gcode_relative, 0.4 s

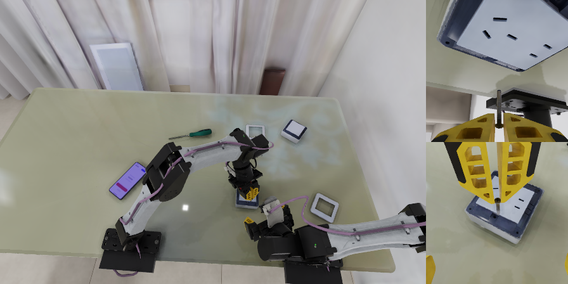R 97 -132 108, 69 38 -61, 48 -88 0, 93. L 161 -96 96, -49 -32 -81, 56 -83 -2, 6. Camera -128 18 895, 54 4 -84, 7 -100 0

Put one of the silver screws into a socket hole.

T1 G91 G1 X0.0 Y0.0 Z0.0 A0.0 B0.0 C0.0 S94.4
T2 G91 G1 X-0.5 Y0.4 Z-3.1 A0.1 B-0.2 C0.0 S0.0
